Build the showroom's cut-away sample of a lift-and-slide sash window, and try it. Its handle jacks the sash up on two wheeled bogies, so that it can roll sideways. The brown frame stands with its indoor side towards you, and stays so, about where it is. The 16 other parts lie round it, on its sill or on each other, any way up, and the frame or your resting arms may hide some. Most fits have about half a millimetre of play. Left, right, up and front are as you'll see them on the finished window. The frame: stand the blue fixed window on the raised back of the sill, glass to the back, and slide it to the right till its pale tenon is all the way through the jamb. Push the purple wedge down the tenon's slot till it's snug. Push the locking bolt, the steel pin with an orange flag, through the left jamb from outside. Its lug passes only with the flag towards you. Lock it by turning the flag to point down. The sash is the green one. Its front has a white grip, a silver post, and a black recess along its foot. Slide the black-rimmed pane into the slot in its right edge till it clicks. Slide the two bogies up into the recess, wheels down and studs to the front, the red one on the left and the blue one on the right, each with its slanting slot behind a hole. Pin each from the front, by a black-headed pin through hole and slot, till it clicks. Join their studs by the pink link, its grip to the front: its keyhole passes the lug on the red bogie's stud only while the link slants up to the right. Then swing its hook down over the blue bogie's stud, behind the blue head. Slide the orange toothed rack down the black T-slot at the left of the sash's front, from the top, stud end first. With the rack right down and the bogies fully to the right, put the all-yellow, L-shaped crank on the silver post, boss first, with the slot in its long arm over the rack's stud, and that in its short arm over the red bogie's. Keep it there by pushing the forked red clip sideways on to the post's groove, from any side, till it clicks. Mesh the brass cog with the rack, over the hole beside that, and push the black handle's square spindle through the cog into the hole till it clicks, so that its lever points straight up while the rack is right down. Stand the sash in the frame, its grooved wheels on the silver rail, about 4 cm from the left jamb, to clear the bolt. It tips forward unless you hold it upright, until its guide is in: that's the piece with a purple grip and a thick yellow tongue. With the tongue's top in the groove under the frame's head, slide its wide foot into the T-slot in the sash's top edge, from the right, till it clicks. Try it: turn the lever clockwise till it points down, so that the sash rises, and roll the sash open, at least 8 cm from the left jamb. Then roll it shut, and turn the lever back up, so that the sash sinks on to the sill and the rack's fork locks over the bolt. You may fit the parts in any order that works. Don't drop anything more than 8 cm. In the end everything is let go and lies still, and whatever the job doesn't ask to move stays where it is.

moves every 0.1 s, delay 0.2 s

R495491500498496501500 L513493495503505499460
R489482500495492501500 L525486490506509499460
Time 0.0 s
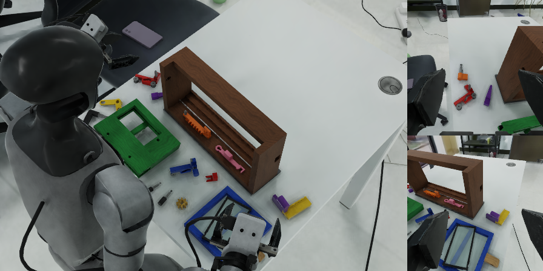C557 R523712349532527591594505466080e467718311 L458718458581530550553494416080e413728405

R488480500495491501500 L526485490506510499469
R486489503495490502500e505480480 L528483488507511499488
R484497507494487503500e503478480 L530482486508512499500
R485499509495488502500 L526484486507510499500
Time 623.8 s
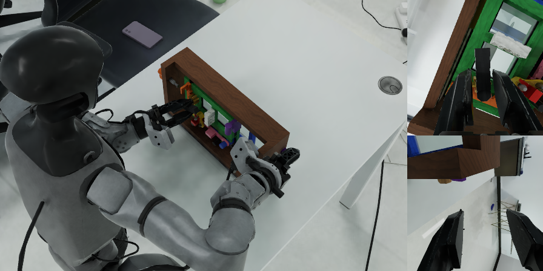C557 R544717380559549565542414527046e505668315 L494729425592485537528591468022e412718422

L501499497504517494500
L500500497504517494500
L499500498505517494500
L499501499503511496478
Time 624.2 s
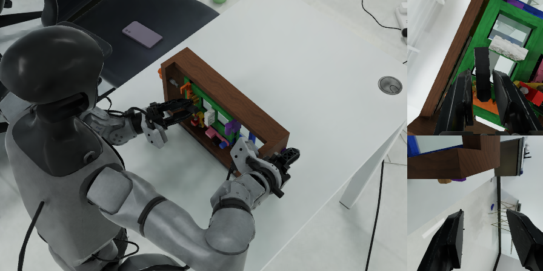C557 R544717380559549565542414527046e505668315 L495728424596477519528591469022e411715425

L499502501501505499478
L499501502499501500487
L499501502499500500487
L499501502499500500487
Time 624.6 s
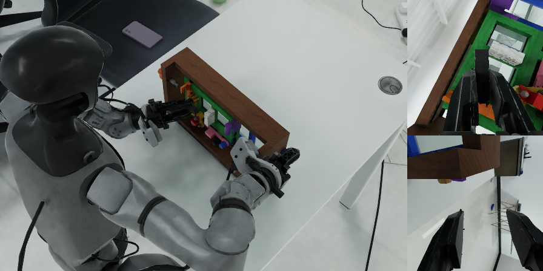C557 R544717380559549565542414527046e505668315 L495728423596472506528591469014e412713427

L500502501505500506490
L500504500511499512490
L500503499510499510490
L500502499505500504490
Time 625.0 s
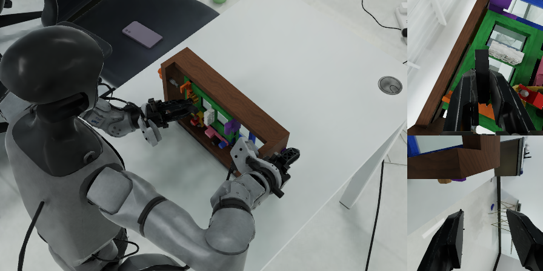C557 R544717380559549565542414527046e505668315 L495729424597476504525593472014e412712427

hold
hold
L500502499506500506490
L501504498512500512490
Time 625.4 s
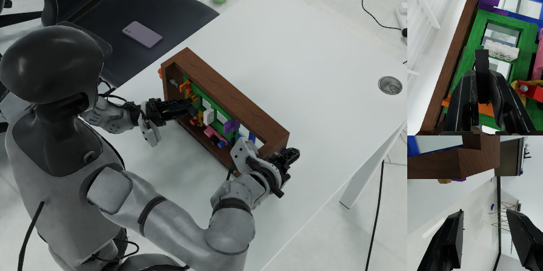C557 R544717380559549565542414527046e505668315 L494729424598481503520596478014e411710429

L501505498516500516490
L501505498516500516490
L500505498516499516490
L500505499517499516490
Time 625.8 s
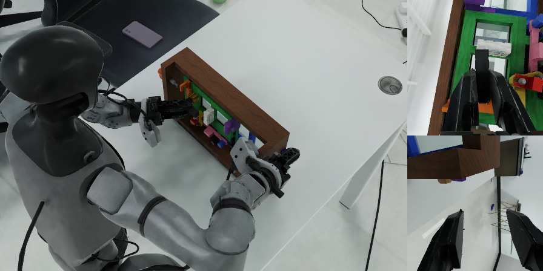C557 R544717380559549565542414527046e505668315 L495730424600493501507600493014e410708430

L499505499517500516490
L499505500517500516490
L499505500517500515490
L499505500517500515490
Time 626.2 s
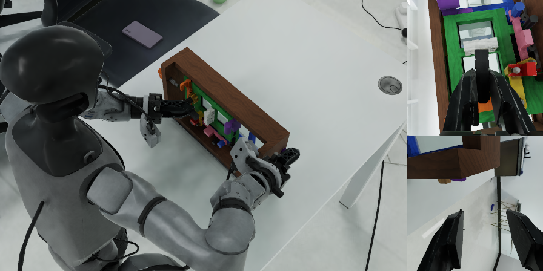C557 R544717380559549565542414527046e505668315 L495732423599512502488598514014e410704432

L498505501517500516490
L497505501517499516490
L497505501517499516490
L497505501517500516490
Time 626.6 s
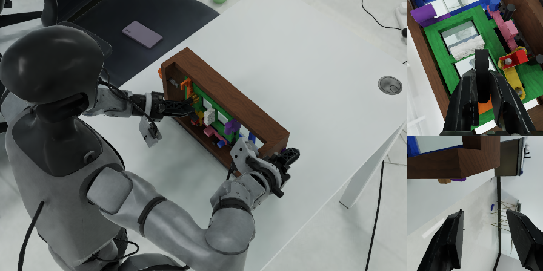C557 R544717380559549565542414527046e505668315 L495733424596529506471589535014e411700434

L497505501517500516490
L497504501517500516490e507497502
L497504502517500515490e508498502
L497503502517500516490
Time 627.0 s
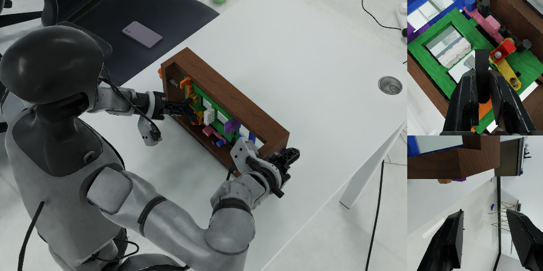C557 R544717380559549565543414527046e505668315 L494734424589544515455573552014e415697436

L497503502517500516490
L497503502517500516490
L497503503517500515490
L497502503517500516490
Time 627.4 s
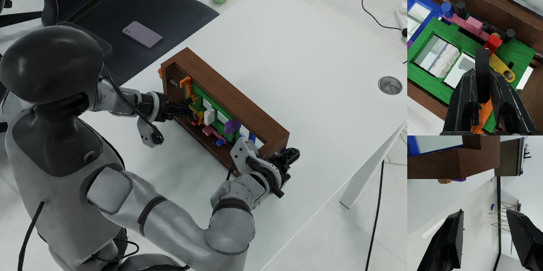C557 R544717380559549565543414527046e505668315 L493735425579556526443550565014e419696436

L496502504517500516490
L496502504517500516490
L496502504517500516490
L496501504517500516490
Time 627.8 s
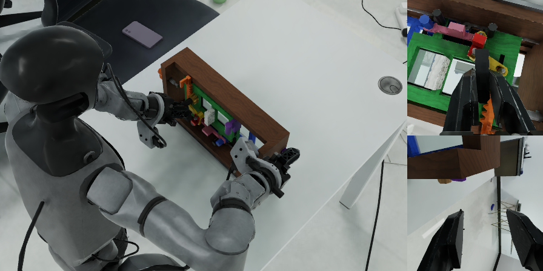C557 R544717380559549565543414527046e505668315 L492736426568563538436524573014e426694437

L498501503511500510490
L499501502505500505490
hold
hold
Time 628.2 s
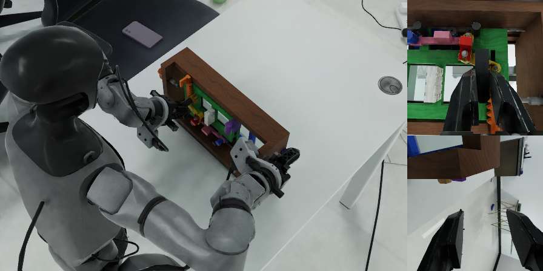C557 R544717380559549565543414527046e505668315 L491736427559564549435502576014e432692436

hold
hold
L508500493
L515500486
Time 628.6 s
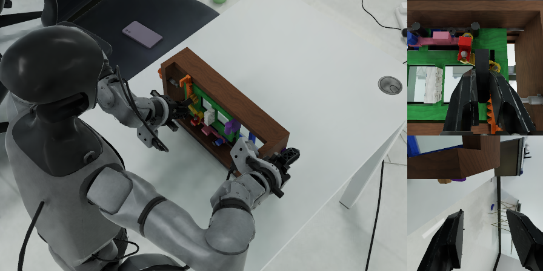C557 R544717380559549565543414527046e505668315 L491736427559564550435500576014e433692435

L519500482
L516500485
L513500488
L508500493
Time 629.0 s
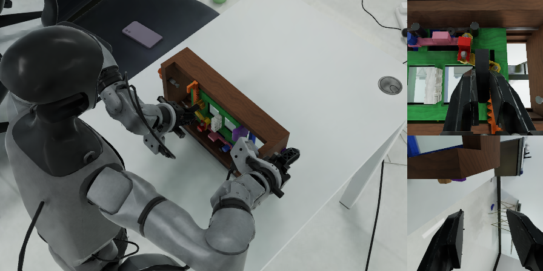C557 R544717380559549565543414527046e505668315 L495736422559564550435500576014e438693433

L506500495
L506500494
L507500494e512496495
L506500494e512495495
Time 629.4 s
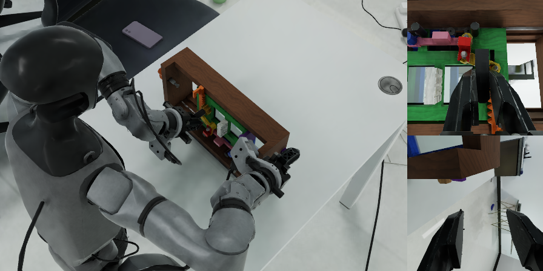C557 R544717380559549565543414527046e505668315 L498736419558564550435500576014e442694431

L506500495
L506500494
L505500495
L503500498
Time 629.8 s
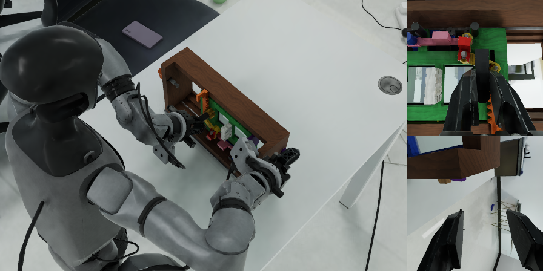C557 R544717380559549565543414527046e505668315 L500736416558564550435500576014e446693429

L502500499
hold
hold
hold
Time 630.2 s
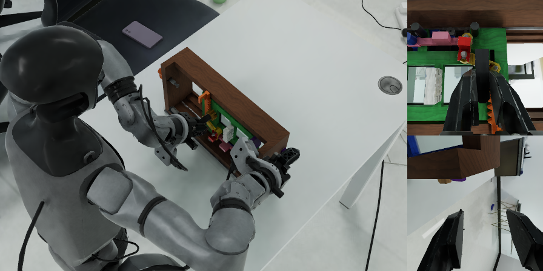C557 R544717380559549565543414527046e505668315 L501736416558564551435500576014e447694428

hold
hold
hold
hold
hold
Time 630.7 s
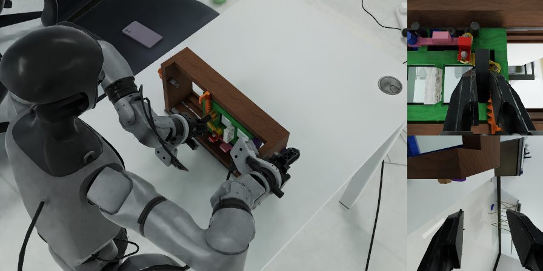C557 R544717380559549565543414527046e505668315 L502736415558564550435500576014e447693428

L492500508
L485500516
L479500522
L478501521
L478501521
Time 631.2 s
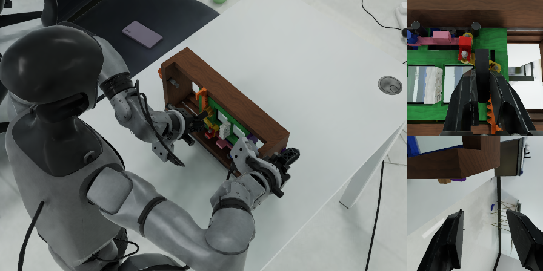C557 R544717380559549565543414527046e505668315 L499736419558565550434501575014e443693430

L480501519
L486501513
L488501510
L489501509
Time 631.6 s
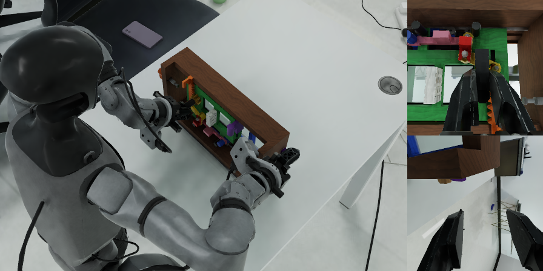C557 R544717380559549565543414527046e505668315 L492736427558564550434501575014e434690435

L489501510
L491501508
L493501506
L494501504
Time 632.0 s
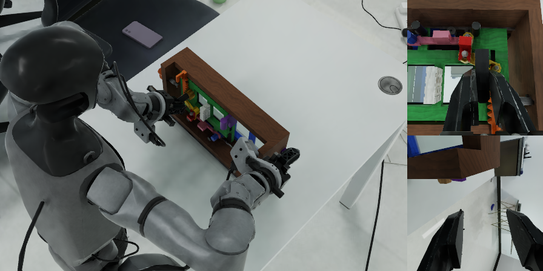C557 R544717380559549565543414527046e505668315 L489736431558564550434501575014e430689437

L494501504
L493501505
L493501505
L495501504
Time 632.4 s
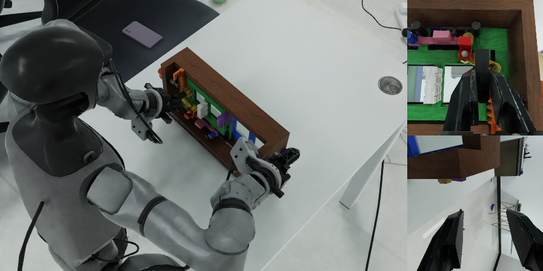C557 R544717380559549565543414527046e505668315 L487736432558564550434501575014e427688437

L497501502
L497501501
L497501501
L497501501
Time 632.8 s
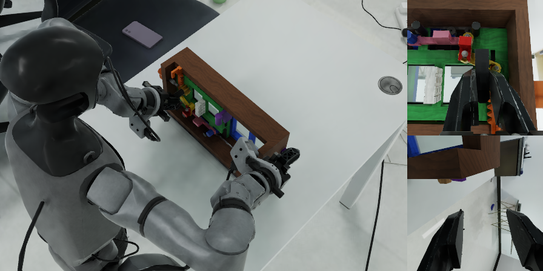C557 R544717380559549565543414527046e505668315 L486736434558564550434501576014e426687438

L498501501
hold
hold
L501500499494500495490
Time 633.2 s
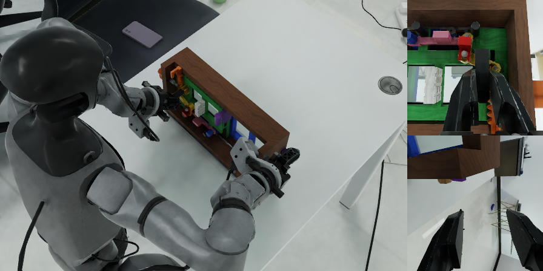C557 R544717380559549565543414527046e505668315 L486736434559564549435501576014e425687438

L502500498489500490490
L503499497485500486490
L504499497484500485490
L504498497484499485490
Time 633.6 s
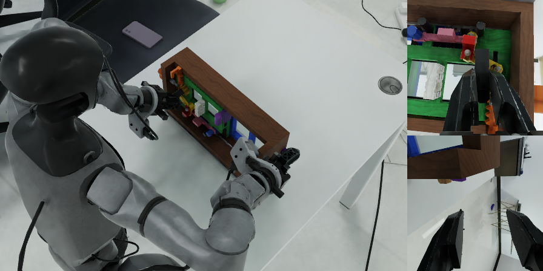C557 R544717380559549565543414527046e505668315 L486736433564563544436512576014e422688438

L504498497484499486490
L504498497484499486490
L503498498484500485490
L503498498484499485490
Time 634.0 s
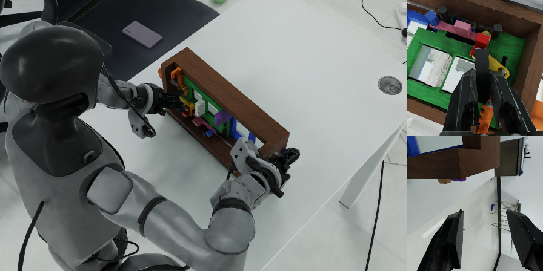C557 R544717380559549565543414527046e505668315 L487736432574559531440538571014e416689438

L503498499484499486490
L503497499484499486490
L502497499484500486490
L502497499484500486490
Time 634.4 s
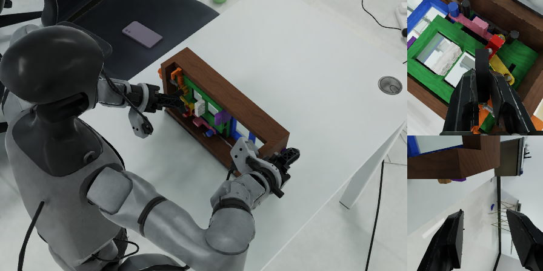C557 R544717380559549565543414527046e505668315 L488735431584550520449561561014e411691437

L502497500484500486490
L502497500484499486490
L502497500484499486490
L501497500484499486490
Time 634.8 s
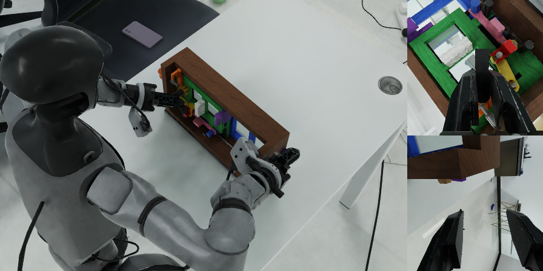C557 R544717380559549565543414527046e505668315 L489734430592538511462580547014e408693436

L501497501483499486490
L501497501483499486490
L501497501483499486490
L501497502484499486490
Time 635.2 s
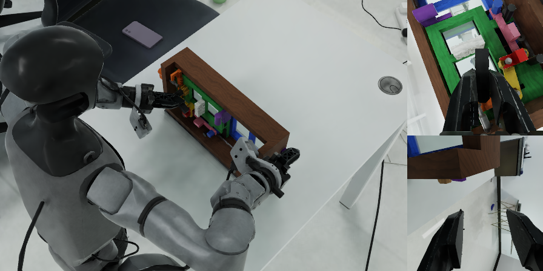C557 R544717380559549565543414527046e505668315 L489733429597523504477593529014e407696435

L500497502484500486490
L500497502484500486490
L500497503483499487490e499514494
L500499502489499492514e499511495
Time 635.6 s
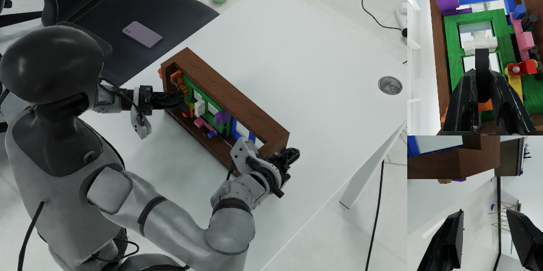C557 R544717380559549565543414527046e505668315 L489731429600506501494599510014e407699434

L500500503494499497508
L500500503
L501497504
L501497504
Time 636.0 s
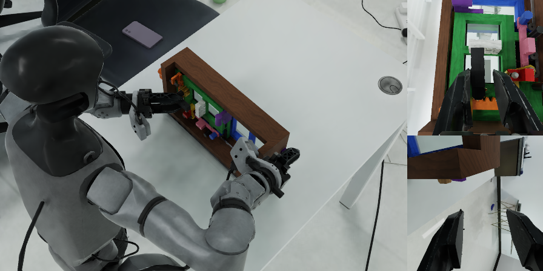C557 R544717380559549565543414527046e505668315 L489732429600498500502600497023e406702432

L501497504
L501498503501493499500
L501498503500486500500
L501498502500482500500
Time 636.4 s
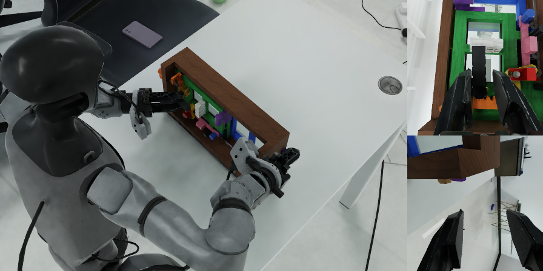C557 R544717380559549565543414527046e505668315 L489731429600498502502600497022e406703432

L500497502500481500500
L500497503501481500500
L499498503501481501500
L499498503501488501500
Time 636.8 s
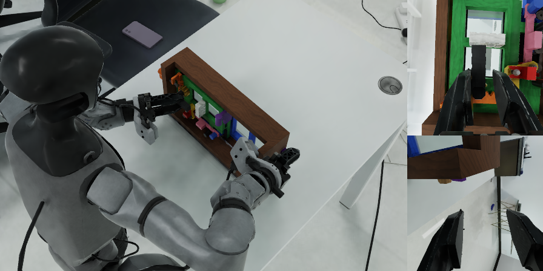C557 R544717380559549565543414527046e505668315 L489732430598498520503600496022e406707430

L499498502502494501500
L499498500
L500498498
L501498496
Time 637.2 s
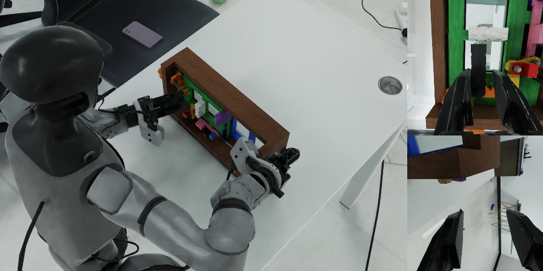C557 R544717380559549565543414527046e505668315 L489732431593499536502600497022e409712427

L501498496
L500498497
L500499498
hold
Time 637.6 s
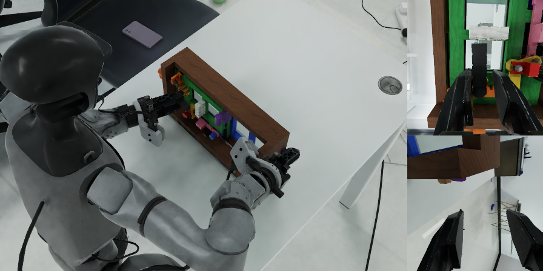C557 R544717380559549565543414527046e505668315 L489731431593499536502600497022e409712427

hold
L500500500500500500478
L500500500500500500478
L500501501499500500487
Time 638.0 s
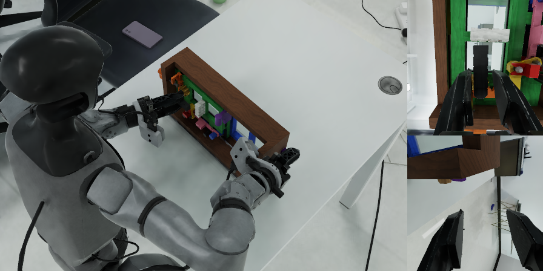C557 R544717380559549565543414527046e505668315 L489731430593499536502600497018e409712427

L500501500499500500487
L500501500499500500487
L499500501494500495490
L499498502489500490490
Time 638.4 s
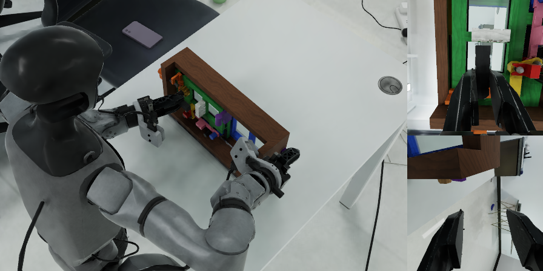C557 R544717380559549565543414527046e505668315 L489731430594498535503600497014e408712427

L499497502485500486490
L500497502484500485490
L500497502483500485490
L499497503483500485490
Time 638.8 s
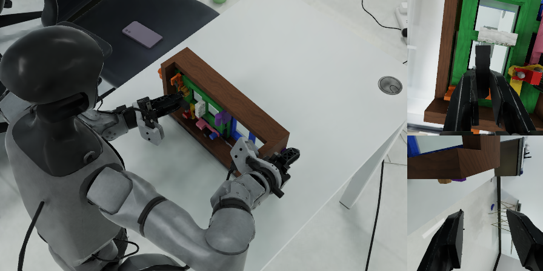C557 R544717380559549565543414527046e505668315 L489730430593492536514598484014e407713426

L499496503483500485490
L499496503483500485490
L498496503483500485490
L498496503483500485490
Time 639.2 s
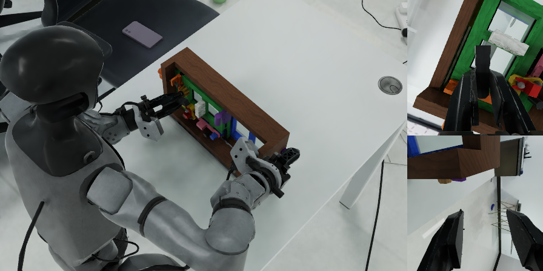C557 R544717380559549565543414527046e505668315 L488729431591484538530589465014e406715424

L498497503483499484490
L498497503484499484490
L498497504484500485490
L497497504483500485490
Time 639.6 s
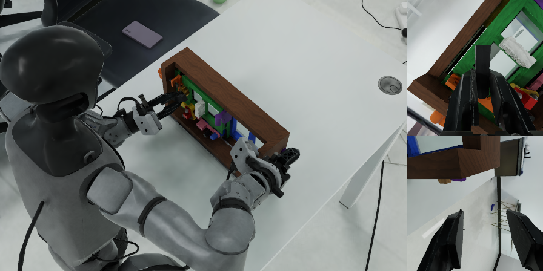C557 R544717380559549565543414527046e505668315 L488728431588477542544573448014e406717421

L497497504483500484490e502510489
L497497504483499484490e503510488
L497497504484500484490
L497498505484500485490
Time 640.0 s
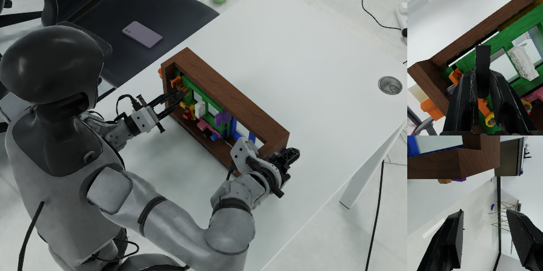C557 R544717380559549565543414527046e505668315 L487728432583471547555553436014e407720419

L496498504483500484490
L496498504483500484490
L496498505483499484490
L496499505483499484490
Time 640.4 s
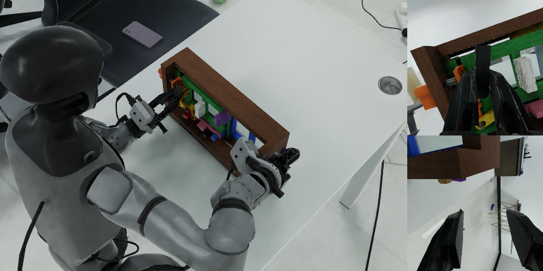C557 R544717380559549565543414527046e505668315 L487727433578467553562529427014e409723415

L496499505483499484490
L496499505483500484490
L497500503491500492490
L499499501499499499490e499502495
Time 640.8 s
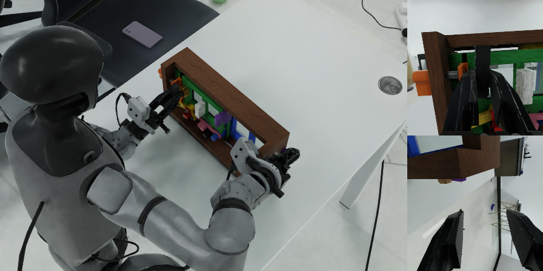C557 R544717380559549565543414527046e505668315 L486727434572466560565503424014e411725412

Le498501496
hold
hold
hold
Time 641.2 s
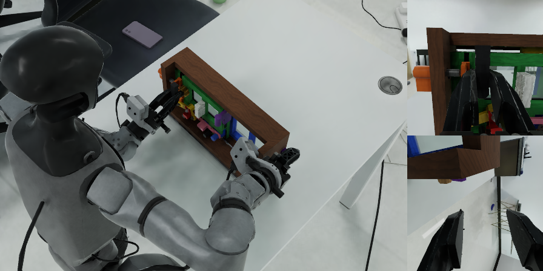C557 R544717380559549565543414527046e505668315 L486727434571466561565498424014e412726411

hold
hold
L500500500
L500501499
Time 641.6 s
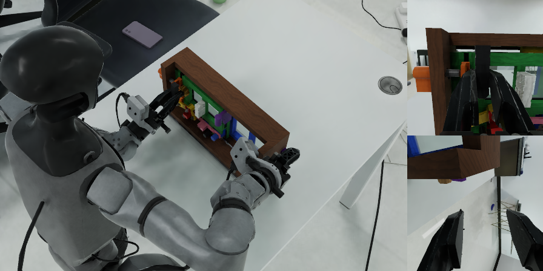C557 R544717380559549565543414527046e505668315 L486727434571466562565499424014e412726411

L500501499500500500514
L500501499500501501508
L501501498501502501505
L502501497
